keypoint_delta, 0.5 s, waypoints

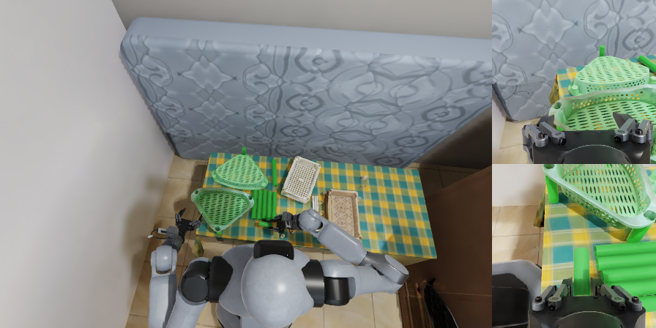R 113 1304 273, -56 82 12, 18 -2 98, 29. L -268 1171 315, 22 56 80, 96 1 -28, 90. Camera 1390, -1 90 44, 100 1 0

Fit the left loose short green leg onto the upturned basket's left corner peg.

R448457551503498538476485478
